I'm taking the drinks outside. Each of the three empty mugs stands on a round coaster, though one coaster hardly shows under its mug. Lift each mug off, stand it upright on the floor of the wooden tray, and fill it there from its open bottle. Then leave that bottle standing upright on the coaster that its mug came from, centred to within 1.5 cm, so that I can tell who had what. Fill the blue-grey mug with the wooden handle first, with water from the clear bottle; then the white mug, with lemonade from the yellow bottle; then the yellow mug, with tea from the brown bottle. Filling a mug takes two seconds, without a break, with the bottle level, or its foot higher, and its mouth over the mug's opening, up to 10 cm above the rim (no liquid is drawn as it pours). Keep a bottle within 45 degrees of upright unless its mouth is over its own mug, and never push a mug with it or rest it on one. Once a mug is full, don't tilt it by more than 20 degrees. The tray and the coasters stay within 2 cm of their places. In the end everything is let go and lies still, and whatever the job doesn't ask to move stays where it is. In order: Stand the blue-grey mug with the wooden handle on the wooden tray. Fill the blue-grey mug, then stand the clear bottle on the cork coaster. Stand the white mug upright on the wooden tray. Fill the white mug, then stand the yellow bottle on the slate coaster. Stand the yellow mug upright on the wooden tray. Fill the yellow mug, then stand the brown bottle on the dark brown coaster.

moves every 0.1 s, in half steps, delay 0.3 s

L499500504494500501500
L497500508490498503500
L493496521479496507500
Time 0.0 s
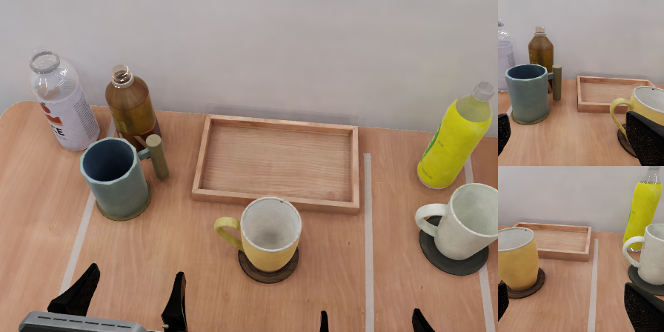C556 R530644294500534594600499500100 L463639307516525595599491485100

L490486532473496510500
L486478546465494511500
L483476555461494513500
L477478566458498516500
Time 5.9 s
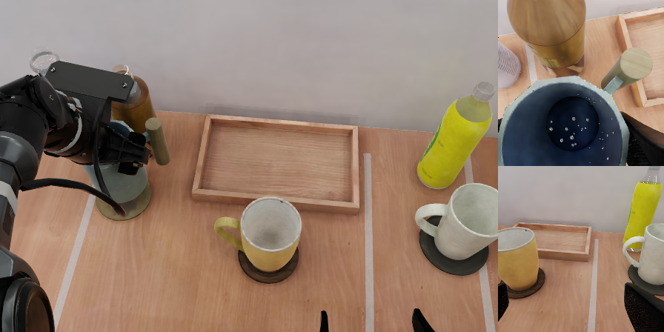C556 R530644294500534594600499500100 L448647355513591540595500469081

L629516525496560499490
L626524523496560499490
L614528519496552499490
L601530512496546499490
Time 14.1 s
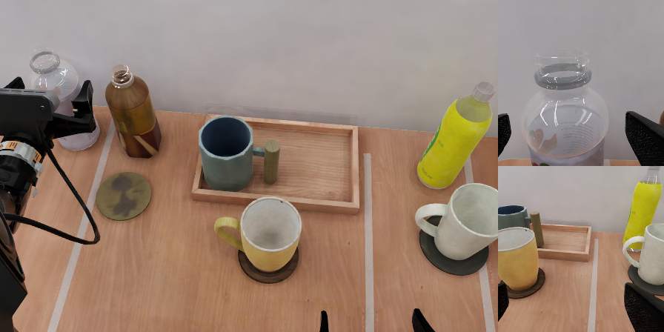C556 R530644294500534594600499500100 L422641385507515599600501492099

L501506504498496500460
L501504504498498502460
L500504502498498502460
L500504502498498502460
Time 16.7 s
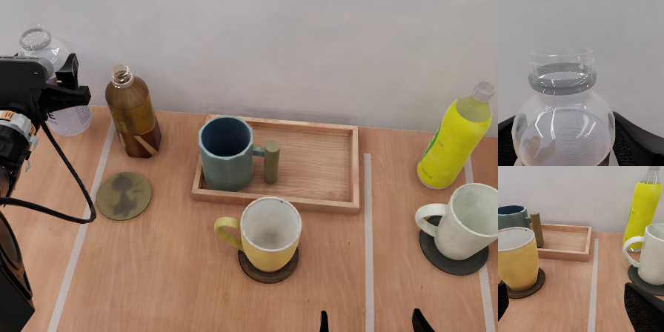C556 R530644294500534594600499500100 L422630386506516599600501494069

L598520393477498521490
L614520405476502519490
L626520422478510517490
L634520433478516513490
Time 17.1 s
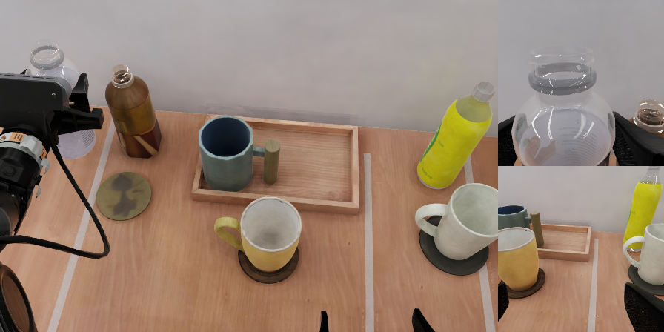C556 R530644294500534594600499500100 L431628372503522597599510495069

L638524448475522510490
L640528460473526508490
L616536476472526514490
L593538489472524520490
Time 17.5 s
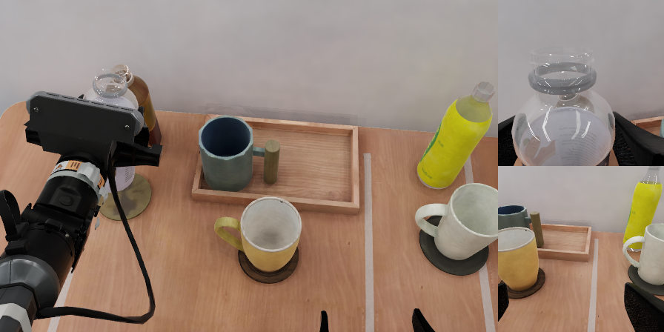C556 R530644294500534594600499500100 L453627359508532595597519486069

L553540503474520530490
L523550509475520540490
L503556510474520548490
L497556510475524554490
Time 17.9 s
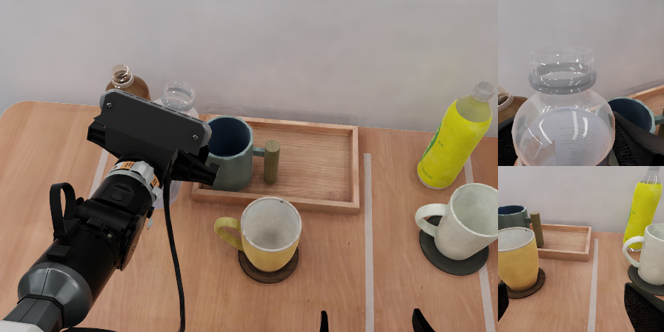C556 R530644294500534594600499500100 L473630356518545587591526468069

L493542511478528560490
L491532511480530561490
L493518511482530561490
L493508509484530561490
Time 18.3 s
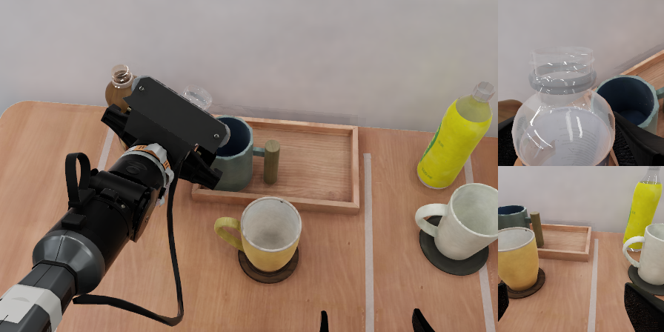C556 R530644294500534594600499500100 L472635359514556581580541457069

L493502509486530562490
L491500509486530562490
L491498511489528564490
L493496511489528564490
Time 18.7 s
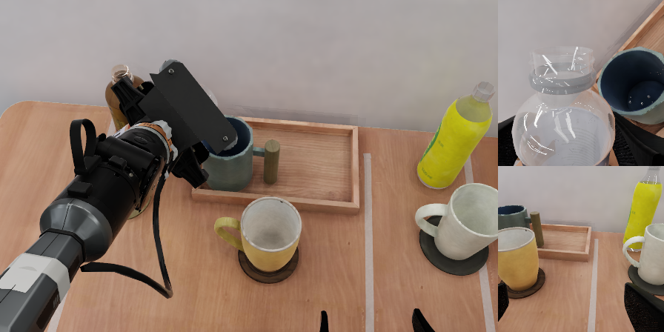C556 R530644294500534594600499500100 L471634361507564576556560444069

L495494509491526564490
L495492509493524566490
L497496506494518559490
L497498505493512553490
